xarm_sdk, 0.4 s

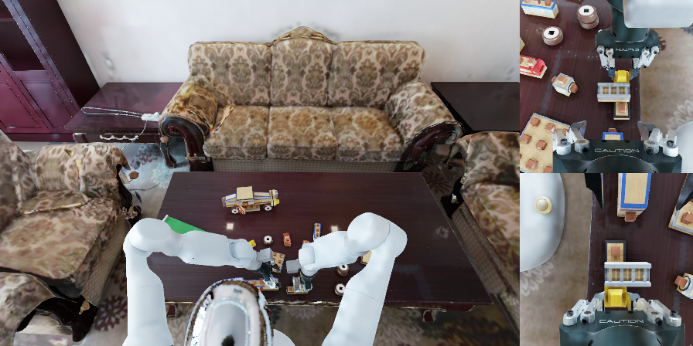R 403 -214 34, 1 0 -100, 100 7 1, 31. L 416 -100 93, 5 -52 -85, -100 -7 -2, 74. Camera -81 -59 1262, 70 4 -71, 3 -100 -3
right.set_servo_cartesian([403.3, -213.5, 34.0, 179.3, 0.3, 94.0])
right.set_gripper_position(258)
left.set_servo_cartesian([416.3, -100.3, 93.4, -179.0, -31.8, -86.8])
left.set_gripper_position(624)

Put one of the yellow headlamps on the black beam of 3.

right.set_servo_cartesian([403.3, -213.5, 34.0, 179.2, 0.4, 94.2])
right.set_gripper_position(370)
left.set_servo_cartesian([416.3, -100.0, 93.2, -178.9, -31.8, -86.9])
left.set_gripper_position(631)
